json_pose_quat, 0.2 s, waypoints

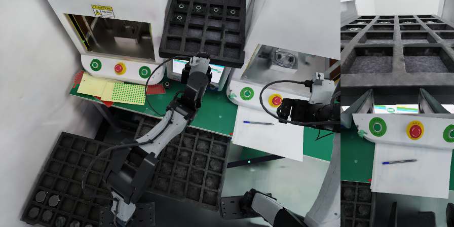R 255 -335 315, 44 -10 -89, -24 -97 -1, 98. L 504 -80 264, 96 -25 -13, -25 -97 0, 43. Camera 50 48 864, 39 -1 -92, -7 -100 -2
{"right": {"position": [0.255, -0.335, 0.315], "rotation": [0.021, 0.965, -0.118, 0.233], "gripper": 0.098}, "left": {"position": [0.504, -0.080, 0.264], "rotation": [0.082, 0.746, -0.096, 0.654], "gripper": 0.043}}

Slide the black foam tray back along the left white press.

{"right": {"rotation": [0.022, 0.965, -0.118, 0.233]}, "left": {"position": [0.535, -0.092, 0.251], "rotation": [0.082, 0.755, -0.108, 0.642]}}
